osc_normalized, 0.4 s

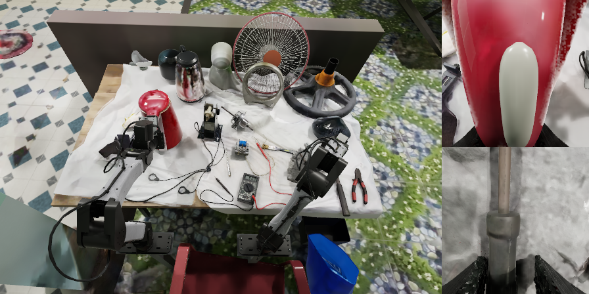R 335 -477 20, 16 4 -99, 36 -93 2, 37. L 392 221 190, 81 6 -59, 7 -100 0, 28. Camera -183 -42 996, 54 -1 -84, 1 -100 2

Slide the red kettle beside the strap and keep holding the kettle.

[-0.004, 0.029, 0.380, 0.004, 0.009, -0.005, 0.20, 0.000, 0.000, 0.000, 0.000, 0.000, 0.000, 1.00]
